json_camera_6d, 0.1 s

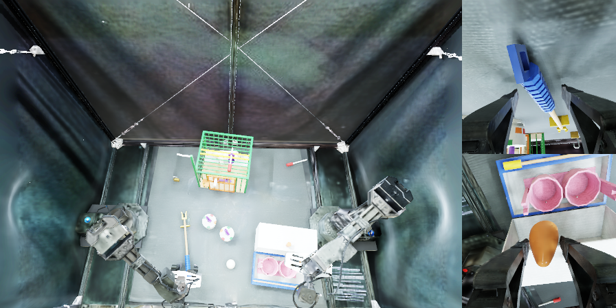R 252 397 943, -2 44 90, -97 -22 9, 33. L -183 476 1113, 3 2 100, -100 -8 3, 50. Camera 1234, 2 -44 -90
{"right": {"position": [0.252, 0.397, 0.943], "rotation": [-0.234, 0.872, -0.429, -0.972, -0.218, 0.086], "gripper": 0.033}, "left": {"position": [-0.183, 0.476, 1.113], "rotation": [-0.080, 0.997, -0.014, -0.996, -0.080, 0.030], "gripper": 0.050}}

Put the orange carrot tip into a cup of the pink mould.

{"right": {"position": [0.245, 0.422, 0.975], "rotation": [-0.191, 0.882, -0.431, -0.981, -0.180, 0.067], "gripper": 0.029}, "left": {"position": [-0.183, 0.476, 1.113], "rotation": [-0.081, 0.997, -0.013, -0.996, -0.080, 0.029], "gripper": 0.050}}
